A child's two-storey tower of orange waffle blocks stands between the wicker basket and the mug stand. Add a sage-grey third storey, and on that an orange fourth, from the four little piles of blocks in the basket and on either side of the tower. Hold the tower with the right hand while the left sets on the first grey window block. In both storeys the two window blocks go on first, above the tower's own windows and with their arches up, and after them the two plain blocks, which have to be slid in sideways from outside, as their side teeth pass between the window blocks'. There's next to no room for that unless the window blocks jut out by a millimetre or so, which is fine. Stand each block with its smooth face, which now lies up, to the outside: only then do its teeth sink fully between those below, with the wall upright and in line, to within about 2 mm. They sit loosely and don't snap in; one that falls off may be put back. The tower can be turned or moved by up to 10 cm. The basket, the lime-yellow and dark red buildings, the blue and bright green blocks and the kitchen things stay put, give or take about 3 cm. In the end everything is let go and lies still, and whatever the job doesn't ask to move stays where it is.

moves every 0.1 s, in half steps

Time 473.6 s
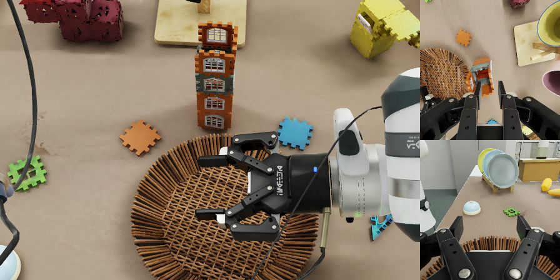C560 R488678341402518505505500600072e585581261 L489649399500600503534497594028e422593298

R411538522495508488500 L387440495493586502500
R408538520488510474500 L381462487492592501500
R441528521488510477500 L421484479492572501500
R424530520480512465500 L406492479491588498500
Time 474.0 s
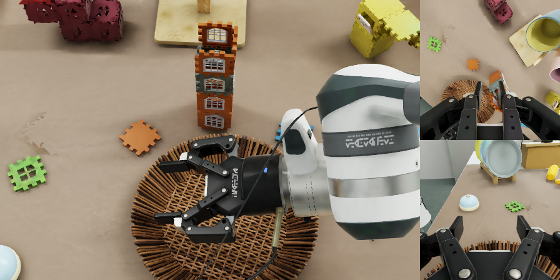C560 R476684342404528505506502600072e582582267 L471642401498600503568499573028e415589294

R443520515482510475500 L427496478491570498500
R433524512476514457500 L400496479491586498500
R454520511481512466500 L422498482493568496500
R443524512476516451500 L400498482493582496500
